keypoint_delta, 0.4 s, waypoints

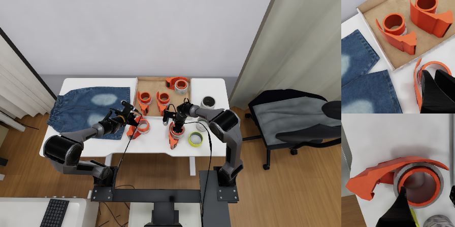R 47 962 441, -12 99 4, 19 -2 98, 66. L -202 890 470, 27 74 62, 85 12 -52, 12. Camera 1061, 1 88 48, 100 -1 0

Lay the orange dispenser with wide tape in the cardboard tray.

R471471520553505528466497479 L500500500500500500500500500
